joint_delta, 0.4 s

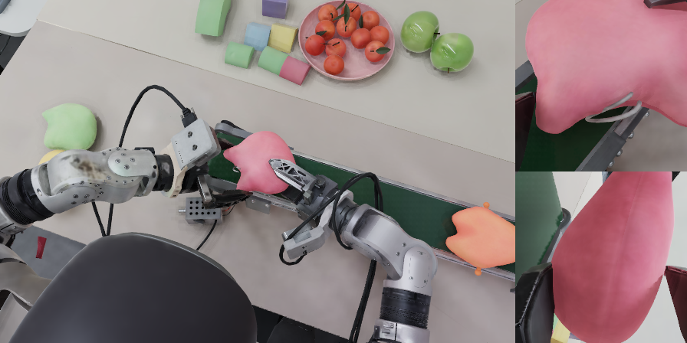R joints -29 -27 6 11 -55 -66 22, 291 -7 143, 32 91 -25, 9 23 97, 51. L joints -27 66 -22 -35 -75 41 1, 270 53 152, 50 -68 -53, -76 -64 11, 81. Camera 73 -52 733, 33 12 -94, 34 -94 0

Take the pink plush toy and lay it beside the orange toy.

R500501502499500503501472 L504501501506509492484504
